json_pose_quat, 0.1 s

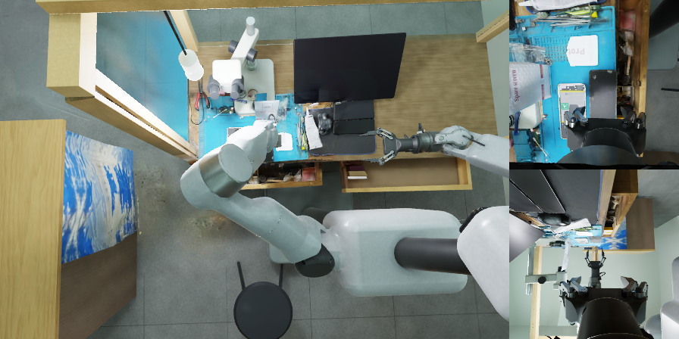R 308 -41 184, 0 99 -17, -100 0 0, 89. L 324 353 59, 1 6 -100, -100 0 -1, 81. Camera 144 357 1164, 10 0 -100, -3 -100 0
{"right": {"position": [0.308, -0.041, 0.184], "rotation": [0.455, -0.541, 0.541, 0.456], "gripper": 0.089}, "left": {"position": [0.324, 0.353, 0.059], "rotation": [0.025, -0.706, 0.707, 0.021], "gripper": 0.081}}

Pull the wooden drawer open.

{"right": {"rotation": [0.455, -0.541, 0.541, 0.455]}, "left": {"position": [0.311, 0.353, 0.057], "rotation": [0.022, -0.712, 0.702, 0.012], "gripper": 0.076}}
